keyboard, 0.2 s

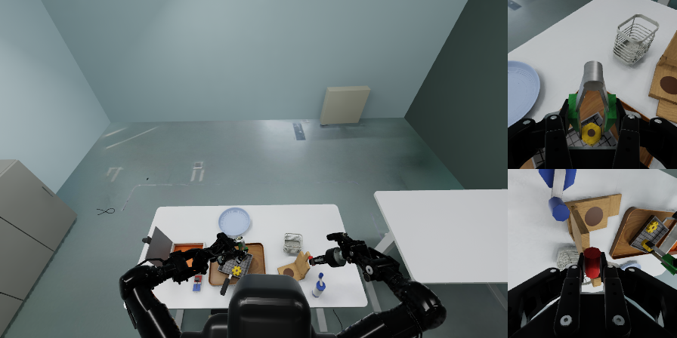R 257 1039 403, -48 85 21, -87 -42 -27, 22. L -72 1053 480, 57 66 50, 66 0 -75, 49. Camera 1239, -1 72 69, 100 2 0

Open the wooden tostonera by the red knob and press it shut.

R> x22 L> d22 r6 s6 e1 x12
